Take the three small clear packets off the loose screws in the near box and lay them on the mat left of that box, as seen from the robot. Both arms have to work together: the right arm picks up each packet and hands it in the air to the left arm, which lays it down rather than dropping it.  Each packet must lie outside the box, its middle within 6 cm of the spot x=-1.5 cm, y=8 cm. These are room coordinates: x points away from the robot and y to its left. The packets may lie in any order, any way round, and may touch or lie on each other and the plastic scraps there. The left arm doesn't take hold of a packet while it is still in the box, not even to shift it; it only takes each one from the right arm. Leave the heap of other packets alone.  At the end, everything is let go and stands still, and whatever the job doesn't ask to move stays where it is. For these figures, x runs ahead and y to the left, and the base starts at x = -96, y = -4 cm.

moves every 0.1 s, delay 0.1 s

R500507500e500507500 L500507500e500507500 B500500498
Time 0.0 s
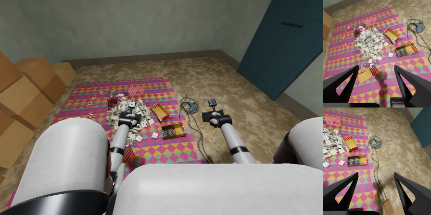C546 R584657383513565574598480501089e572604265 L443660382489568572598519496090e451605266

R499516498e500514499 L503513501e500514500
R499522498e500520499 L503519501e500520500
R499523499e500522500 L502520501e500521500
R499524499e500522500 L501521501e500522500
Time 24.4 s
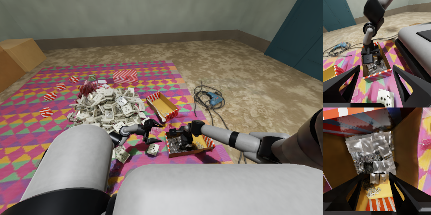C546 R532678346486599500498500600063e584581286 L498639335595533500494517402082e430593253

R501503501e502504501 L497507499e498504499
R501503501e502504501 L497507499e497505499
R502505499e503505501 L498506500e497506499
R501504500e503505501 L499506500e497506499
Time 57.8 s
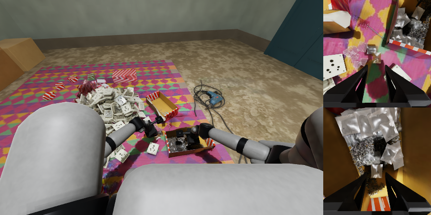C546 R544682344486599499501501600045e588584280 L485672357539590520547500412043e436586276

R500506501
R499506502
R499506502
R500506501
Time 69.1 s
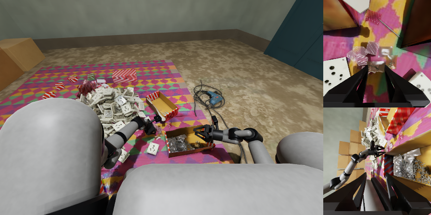C546 R544640341412531537536593509047e584603247 L480685368537591519547500412040e450587287

R504501501499502498500 L505510502
R504501500e509496498 L506502505501500498516
Re511495498 L503502502501500499516
R504503499 L500500500500500500512
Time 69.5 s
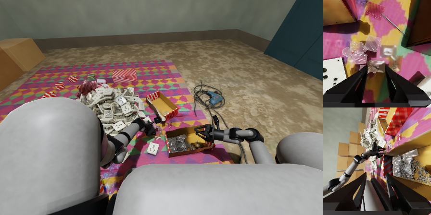C546 R545640341413533538538592508047e585603247 L482688369538590520547500412054e454587289

R503502500 L500498501
R503501501 L499488501
R502501501500501499500 L497481498
R502501501 L491472498
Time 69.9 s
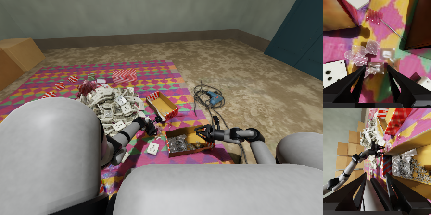C546 R545641341414533538539592507047e586602246 L484682370540589521546500411055e450587287

Re508496499 L485472496
Re509496499 L486474496
R502503499 L491485497
R501502500 L494487498
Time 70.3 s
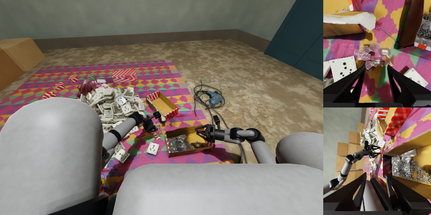C546 R546640341414533539539592508047e588601246 L481672369538590521547501412055e441584284

L495486498
L494485500
L493488500
L496491499
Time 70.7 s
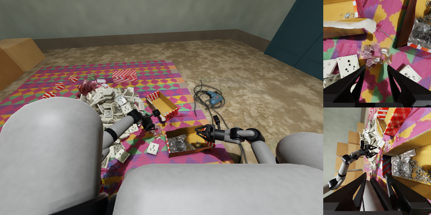C546 R546640341414534539539592507047e588601246 L480667368538590521547501412055e438582283

Re507497500 L497492499
Re507497500 L497492499
L496492500
L496493500
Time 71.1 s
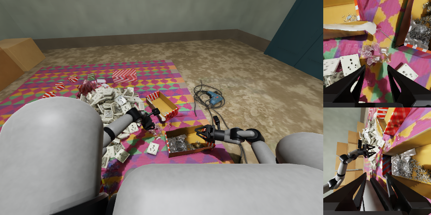C546 R546641341414534538539592507047e589600246 L480664368538590521547501412055e436581282

L497495499
L498497500
L498499500
L498500500
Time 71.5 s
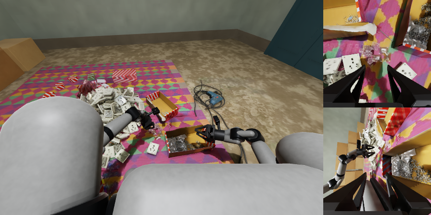C546 R546640341414534539539592507047e589600246 L480663368538590521547501412055e435581282

L498500500
L498500500
L498500500
L498501499
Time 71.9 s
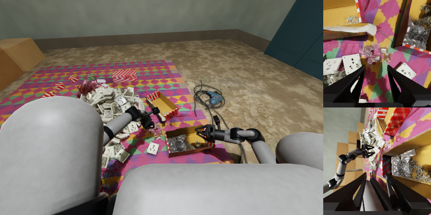C546 R546640341414534539539592507047e590600246 L480662368539590521547500412055e435580282

L499501499
hold
hold
hold
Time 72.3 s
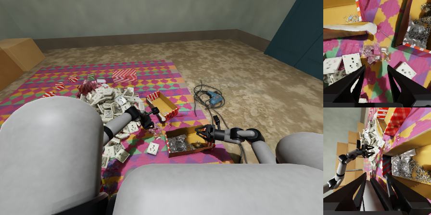C546 R546640341414534539539592507047e590600246 L479662368538590520547500412055e435580282

hold
hold
hold
hold
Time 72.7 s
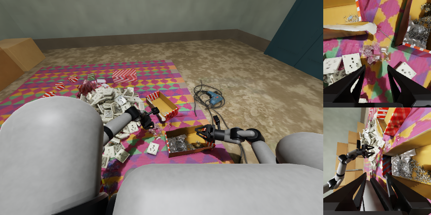C546 R546640341414534539539592507047e590600246 L479662368538590520547500412055e435580282

hold
hold
hold
hold
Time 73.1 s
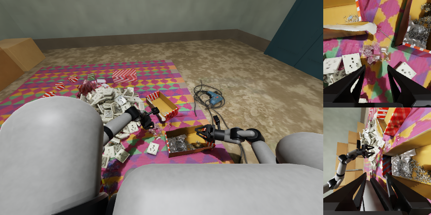C546 R546640341414534539539592507047e590600246 L479662368538590520547500412055e435580282

hold
hold
hold
hold
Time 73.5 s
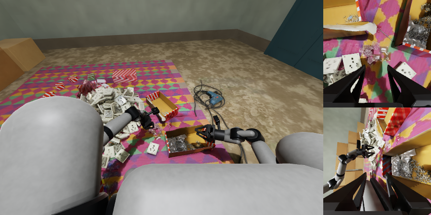C546 R546640341414534539539592507047e590600246 L479662368538590520547500412055e435580282

done
